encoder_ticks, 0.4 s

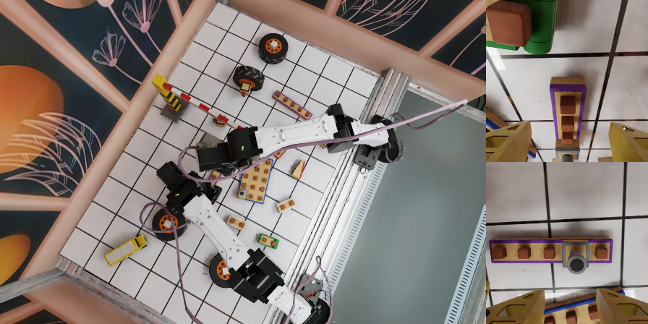R joints 38 143 143 -77 9 40, 425 7 103, 25 1 -97, -4 -100 -2, 39. L joints -19 138 122 -70 15 -107, 447 105 56, -1 -26 -97, 100 -5 0, 52. Camera 302 123 924, 8 -16 -98, -89 -46 0
2485,3676,3672,1167,2149,2506,39,1826,3618,3440,1255,2216,831,52

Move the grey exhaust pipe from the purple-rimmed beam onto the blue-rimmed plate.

2484,3680,3682,1159,2156,2504,38,1826,3611,3436,1257,2215,830,51
